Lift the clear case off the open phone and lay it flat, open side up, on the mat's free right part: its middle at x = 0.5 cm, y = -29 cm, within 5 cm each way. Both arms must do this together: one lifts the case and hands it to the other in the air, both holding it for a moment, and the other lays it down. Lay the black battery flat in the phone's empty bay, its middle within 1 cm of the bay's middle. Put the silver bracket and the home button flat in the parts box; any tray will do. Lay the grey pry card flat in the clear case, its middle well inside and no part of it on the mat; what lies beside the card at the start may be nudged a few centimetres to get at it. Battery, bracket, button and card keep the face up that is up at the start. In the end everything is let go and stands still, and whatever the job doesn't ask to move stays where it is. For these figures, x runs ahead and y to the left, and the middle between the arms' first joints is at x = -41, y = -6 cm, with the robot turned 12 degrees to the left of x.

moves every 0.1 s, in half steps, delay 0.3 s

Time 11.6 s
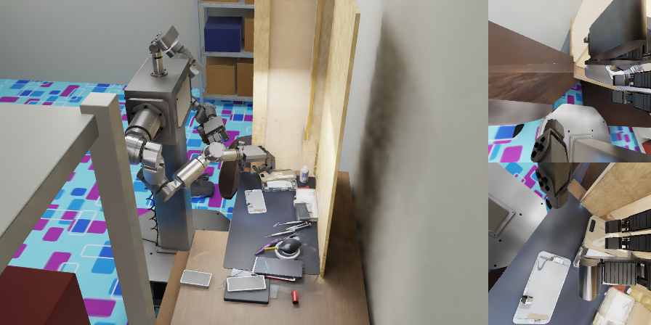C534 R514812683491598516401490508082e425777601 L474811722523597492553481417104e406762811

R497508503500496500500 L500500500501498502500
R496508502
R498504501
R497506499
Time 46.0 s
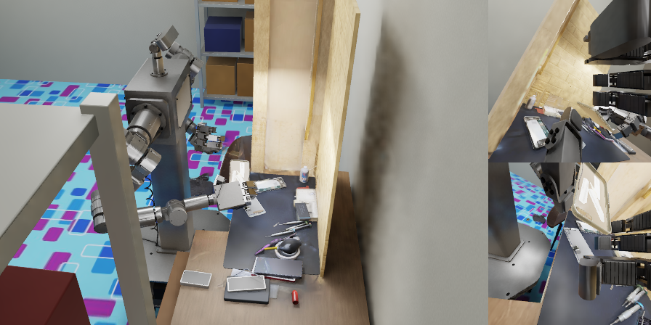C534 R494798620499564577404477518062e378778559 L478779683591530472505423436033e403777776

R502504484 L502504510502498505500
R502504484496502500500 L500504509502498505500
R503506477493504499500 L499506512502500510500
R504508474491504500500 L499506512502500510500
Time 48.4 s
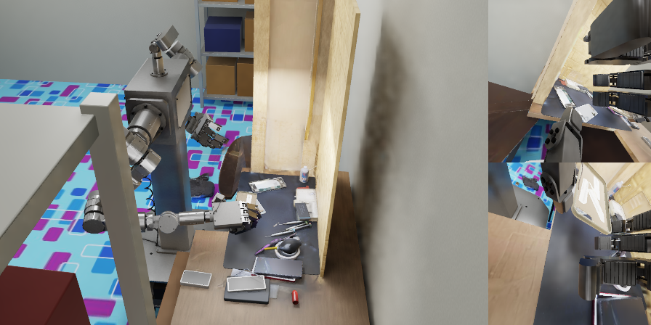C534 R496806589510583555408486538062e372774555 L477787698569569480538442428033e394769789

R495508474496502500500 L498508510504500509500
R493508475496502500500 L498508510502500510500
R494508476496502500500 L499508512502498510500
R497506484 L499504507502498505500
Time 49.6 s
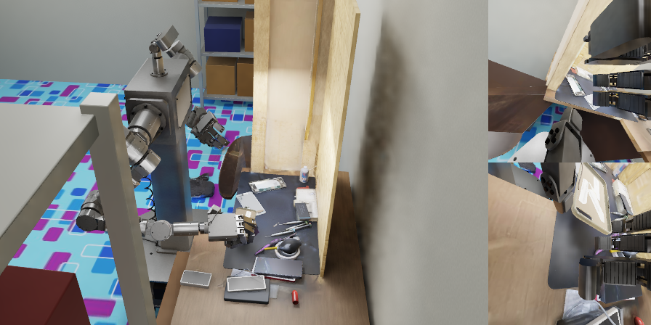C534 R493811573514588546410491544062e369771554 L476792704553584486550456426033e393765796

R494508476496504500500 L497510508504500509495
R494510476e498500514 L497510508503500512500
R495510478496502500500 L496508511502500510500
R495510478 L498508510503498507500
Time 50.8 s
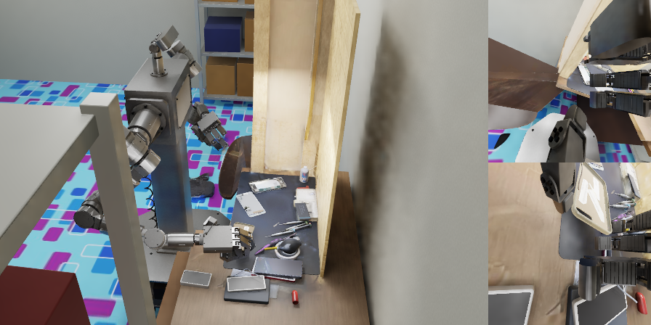C534 R490817561515591539412494547062e367770556 L474797709534594492559472425020e395762803

R498504495 L497504503502500504500e497500497
R498504495 L499504503500500504500e496500495
R499504494 L499504503
R499504494 L499502503502498504500
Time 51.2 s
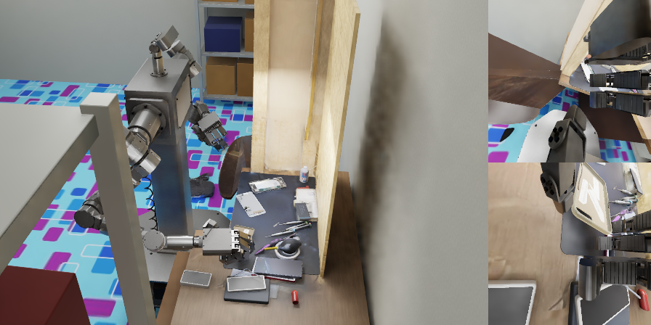C534 R490818559515591538412495548062e368770557 L473798710530595493560475424020e396762805

R498504496 L499502503
hold
R499502498 L499502503501500502500
R500504496 L499504503
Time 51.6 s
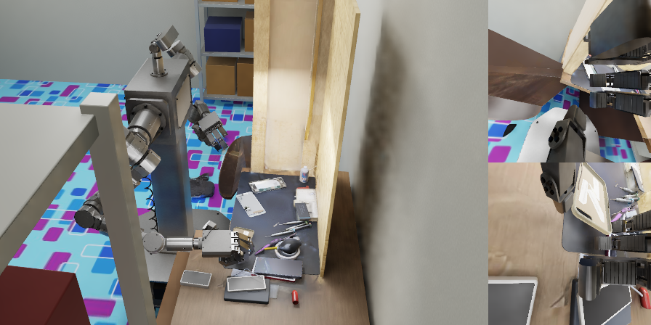C534 R489819558515591538412495548062e368770557 L473799710527596494562478425020e396762804

R498504496 L499504503502500504500
R499504498498500501500e501502513
R499504498e503502512 L499502503
R498504496 L499502503501500502500
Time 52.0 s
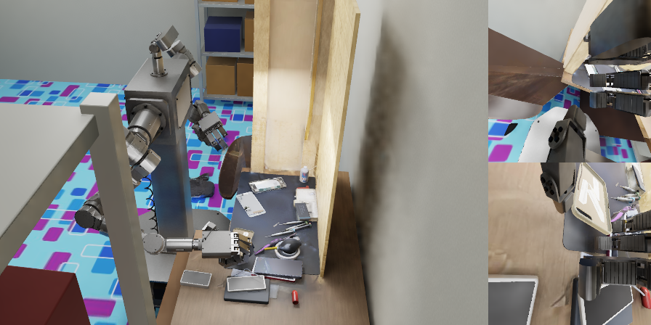C534 R489820557515591538412495548062e368770557 L473799711526596494562479425020e396762805

R501504497 L499502503
R501504497 L499504503502500504500
R498504496 L498504501
R498504496 L499502503
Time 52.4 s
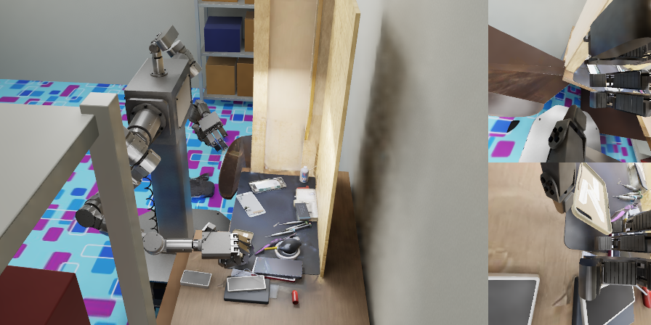C534 R489821557515592537412495548062e368771558 L472800711524597495563481424020e396761805

L499502503501500502500
hold
hold
hold
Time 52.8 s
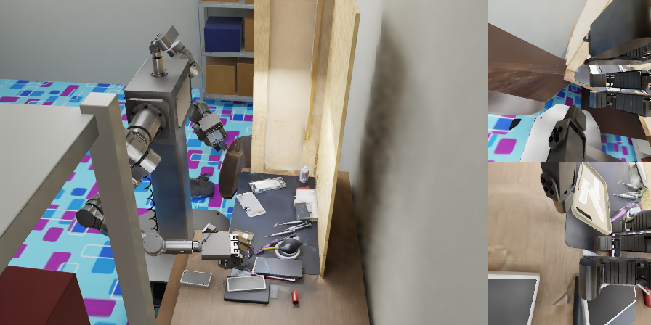C534 R489821556515592537412495548062e369771558 L472801712522597496563482424020e397761806

hold
R500502500
R502504499
R504504498
R502504499
R502504499
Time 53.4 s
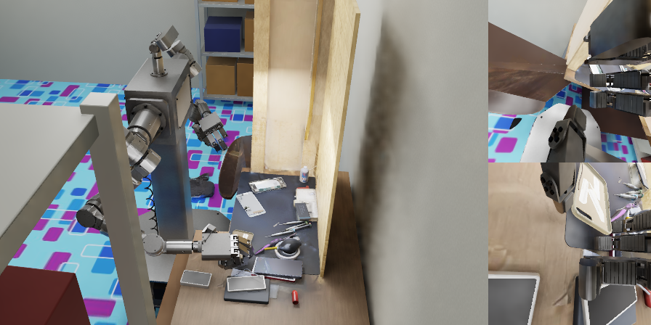C534 R489822556515592537412495548062e369771558 L472801712522598496563483424020e397761806

R504504500
R504504500
R502504499
R502504499
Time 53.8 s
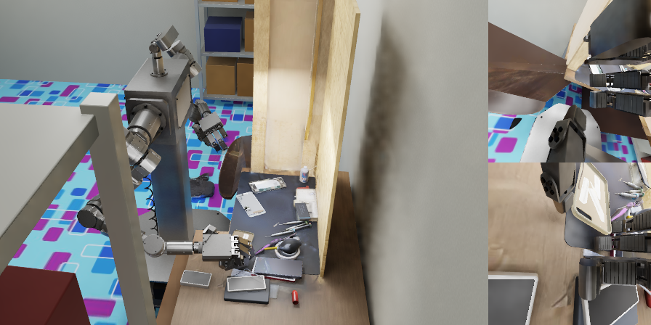C534 R490822556515591538412495548062e370772559 L472801712522598496563483424020e397761806

hold
R500504500
R500506500
R500504500
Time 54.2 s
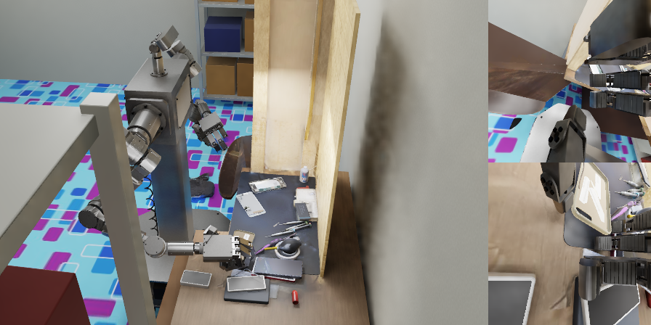C534 R490823556515591538412495548062e371772559 L472801712522598496563483424020e397761806

hold
R500504500
R500506500
R500500500
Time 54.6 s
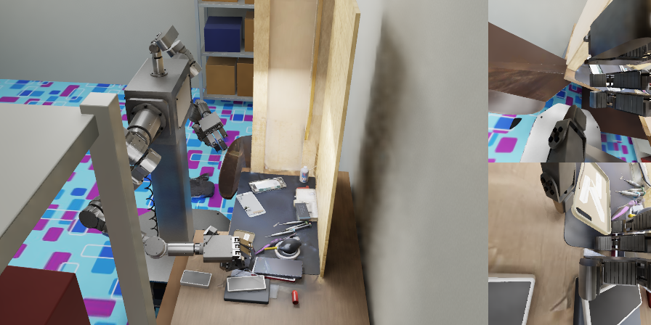C534 R490824556515591538412495548062e371772559 L472801712522598496563483424020e397761806

R500500500
hold
hold
R500500500500500500514
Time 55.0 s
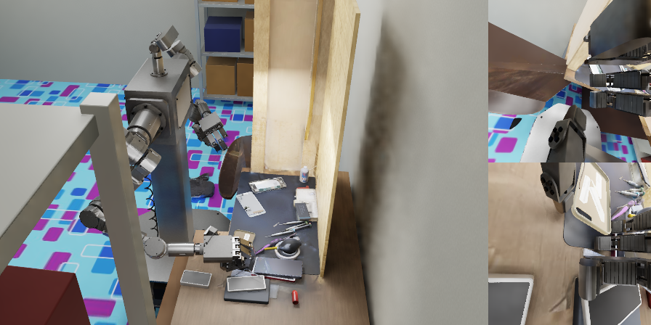C534 R491824556515591538412495548062e371773559 L472801712522598496563483424020e397761806

R500498500500500500514
R500498500500500500518
R500496500500500500516
R500488500500500500528
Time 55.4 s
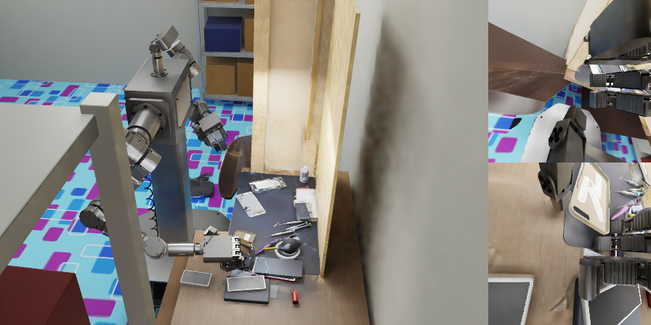C534 R491824556516591538412495548069e371773559 L472801712522598496563483424020e397761806

R500482500500500500525
R502456510500500500514
R506428519498498501507
R507450521496496500500
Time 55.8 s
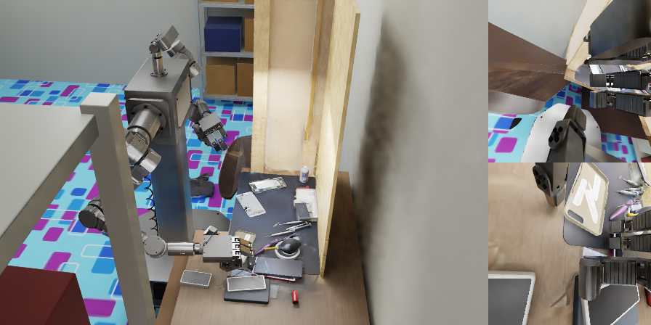C534 R490823555515591537413495549096e370772558 L472801712522598496563483424020e397761806

R506484524496496500500
R509490525496496500500
R511488524496496500500
R508488523496496500500
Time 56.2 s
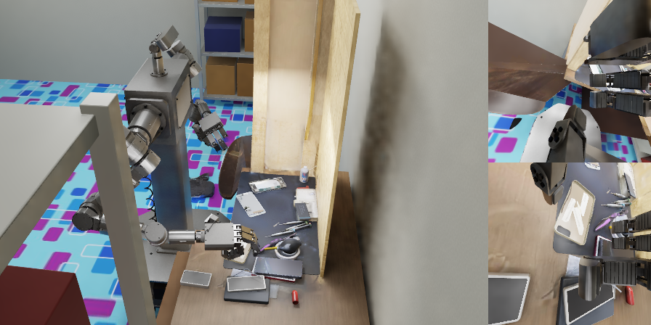C534 R492812559515592536412496547106e367769552 L472801712522598496563483424020e397761806

R508488523496496500500
R505492515
R506496517497496499494
R509496525496494500494
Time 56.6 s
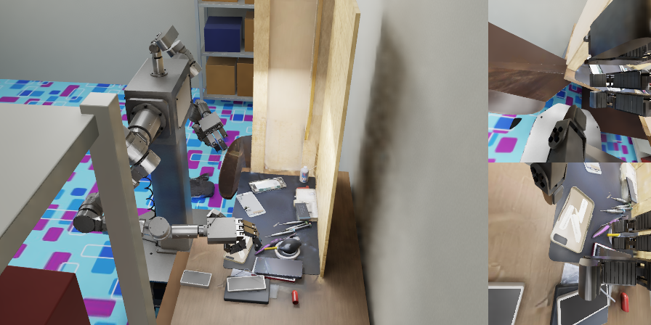C534 R493811564514593534411497545106e368769550 L472801712522598496563483424020e397761806

R511494526494494501500
R509494525494496501500
R509494525496496500500
R510496526496494500500
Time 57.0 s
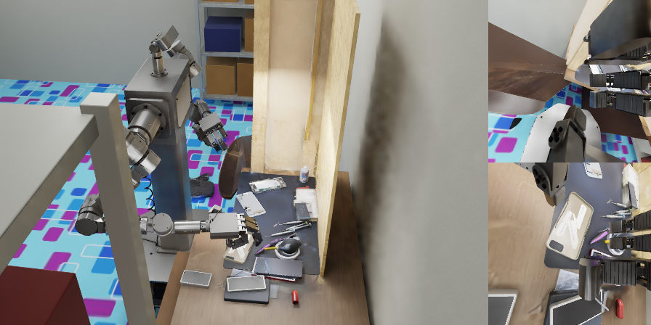C534 R495809569512594531409498542098e370770547 L472801712522598496563483424020e397761806

R510494526496494500500
R508494518
R508496518496496500496
R509496525493496499500
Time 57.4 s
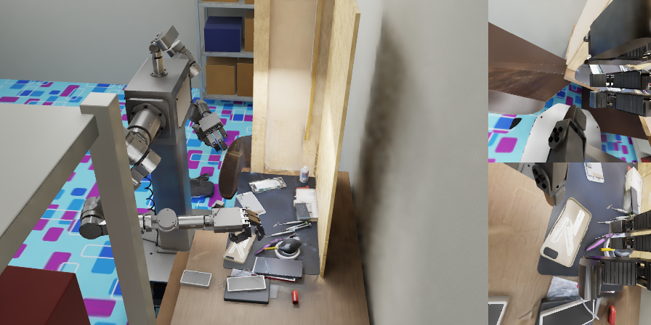C534 R497808575511596527408500538098e373771545 L472801712522598496563483424020e397761806

R510494526496496500500
R509494525496494500500
R511494524496494500500
R511494526496496500500
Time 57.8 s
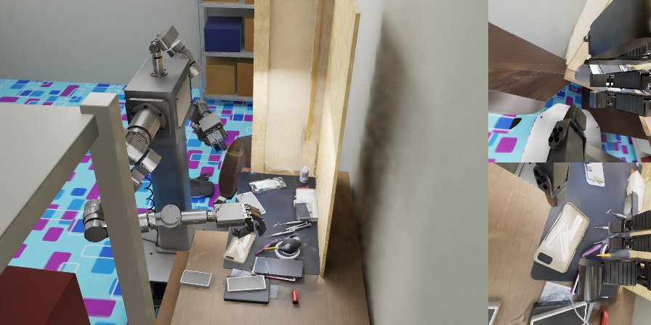C534 R499808579510597524406501535093e377773542 L472801712522598496563483424020e397761806

R510494526496496500500
R506496519496496500500
R506496519496496500500
R509496525496496500500
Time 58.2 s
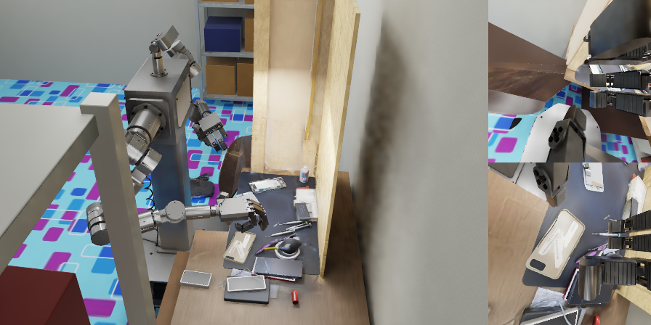C534 R501807585510597521405503532093e381775541 L472801712522598496563483424020e397761806

R510496526496494500500
R510494526496494500500
R511494524496496500500
R511496524496496500500
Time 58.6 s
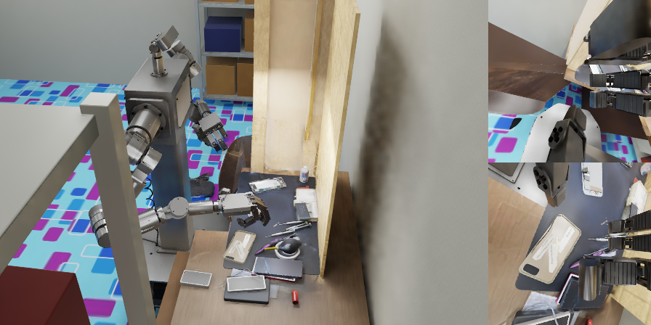C534 R503806590509598517404504528093e386777540 L472801712522598496563483424020e397761806

R510496526496494500500
R507496521
R506498519497498499495
R506500524496498500495
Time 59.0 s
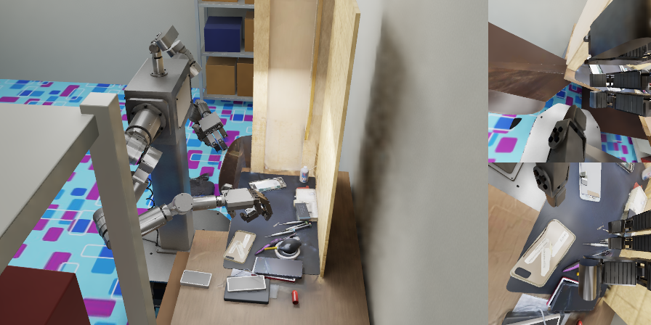C534 R505805595509599514403506524093e392778539 L472801712522598496563483424020e397761806

R508498527498496501500
R508498527498496501500
R510500526
R510500526497498499500
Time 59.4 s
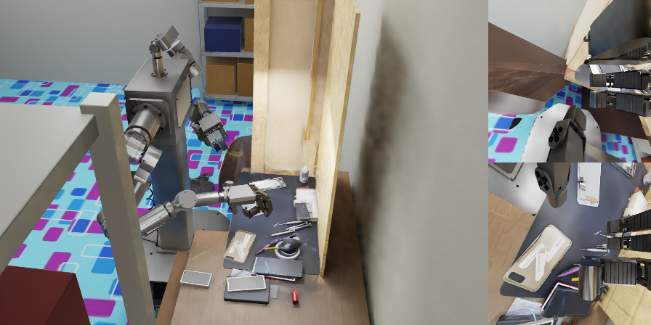C534 R506805599509599511403506522087e395780541 L472801712522598496563483424020e397761806

R508498527496496500500
R505498520
R506500519
R507502525498498501500
